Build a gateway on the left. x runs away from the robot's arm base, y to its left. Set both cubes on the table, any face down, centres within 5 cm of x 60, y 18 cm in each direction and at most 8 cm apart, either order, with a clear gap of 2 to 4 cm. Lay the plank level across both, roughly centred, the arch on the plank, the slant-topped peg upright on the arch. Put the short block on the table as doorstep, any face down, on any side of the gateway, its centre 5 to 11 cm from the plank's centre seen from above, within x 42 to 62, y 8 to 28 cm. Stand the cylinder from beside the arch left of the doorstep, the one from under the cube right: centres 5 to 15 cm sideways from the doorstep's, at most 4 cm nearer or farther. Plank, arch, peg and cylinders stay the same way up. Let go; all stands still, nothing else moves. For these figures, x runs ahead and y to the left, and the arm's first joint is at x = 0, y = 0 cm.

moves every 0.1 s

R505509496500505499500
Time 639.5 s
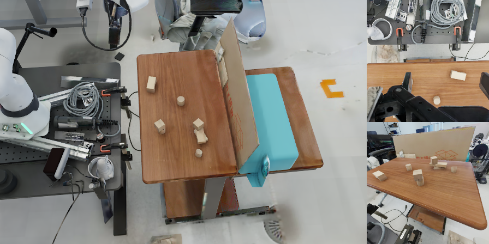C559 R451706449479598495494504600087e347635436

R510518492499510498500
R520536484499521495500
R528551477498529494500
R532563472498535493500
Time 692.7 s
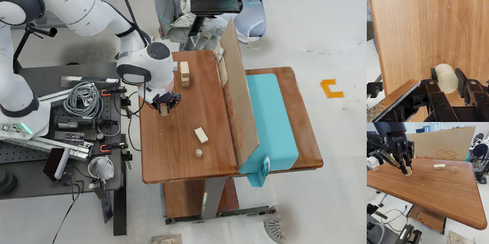C559 R486794444501600502600499505028e402648441

R490488582
R491501567
R493510552498502501490
R497516529497502501490
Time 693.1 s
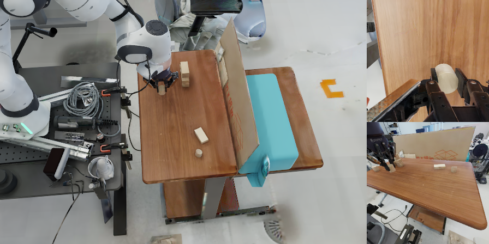C559 R482795467500600503600500506028e401648447

R501519512497502500490
R504515502497502499490
R504511498498502499490
R503505498
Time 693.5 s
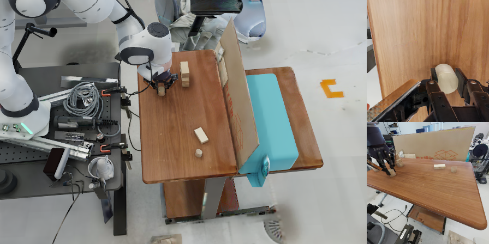C559 R482801469498600502600502505028e405651450

R503501499
R500500500500500500490
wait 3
R500500500500500500540
R500499500500500500540
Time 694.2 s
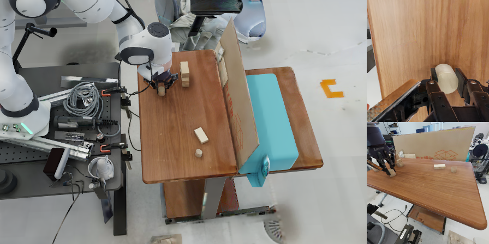C559 R482801469498600502600502506032e405651450

R501489499500500500540
R502477498500500500540
R516467481500496499540
R526460463500492500532
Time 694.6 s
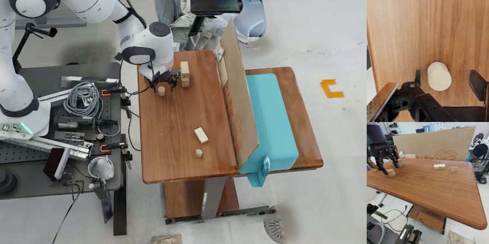C559 R485799467499600502600501507070e405651449

R536461443499488500522
R543466431499486501513
R546476427498484501500
R548484428498483501500
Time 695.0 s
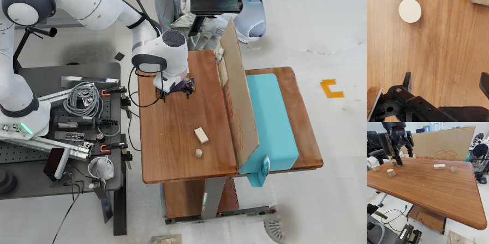C559 R499790448501600503598499520087e407652442

R550494430498483501500
R551501432497483501500
R548506439497484502500
R545508446498486502500
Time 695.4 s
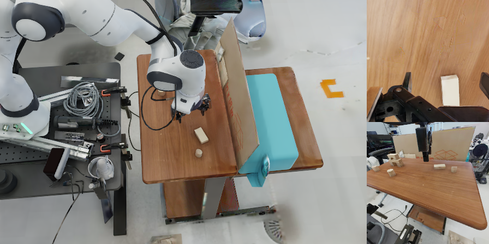C559 R513791427502600502594498535087e415658435

R535509460498489502500
R527510472498491502500
R516505487498494502500
R508499496499496502500
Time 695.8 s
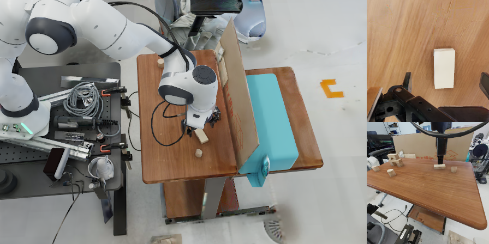C559 R521796418501600501591498542087e421665432

R503494500499498502500
R500490500
R499489499
R498489499
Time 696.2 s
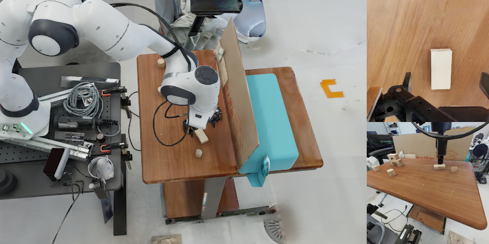C559 R522796418501600501590499543087e422667432

R498491498
R497492498
R497494499
R497496499
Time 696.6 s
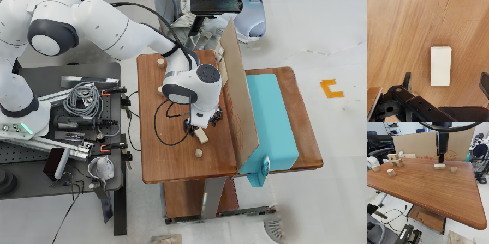C559 R522794418500600501590500544087e422666432

R497497500
R497499500
R497500500
R497500501
R497500500
